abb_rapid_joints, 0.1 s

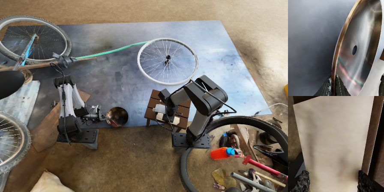R joints 35 100 28 -20 -1 -41, 156 -202 261, -3 -2 -100, 97 -26 -3, 53. L joints 20 180 57 26 47 9, 210 251 37, 17 -72 -67, 17 -65 74, 6. Camera -185 -40 1179, 47 0 -88, 4 -100 2
T_ROB_R: MoveAbsJ [35.2,100.2,28.2,-19.8,-0.8,-40.5], vmax, fine, tool0;
T_ROB_R: g_MoveTo 52.8;
T_ROB_L: MoveAbsJ [20.0,179.6,56.9,25.7,46.5,8.7], vmax, fine, tool0;
T_ROB_L: g_MoveTo 5.5;

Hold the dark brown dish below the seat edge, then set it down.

T_ROB_R: MoveAbsJ [32.8,93.2,29.1,-27.1,-1.2,-36.7], vmax, fine, tool0;
T_ROB_R: g_MoveTo 48.3;
T_ROB_L: MoveAbsJ [16.8,167.7,49.5,23.0,47.2,6.6], vmax, fine, tool0;
T_ROB_L: g_MoveTo 0.0;
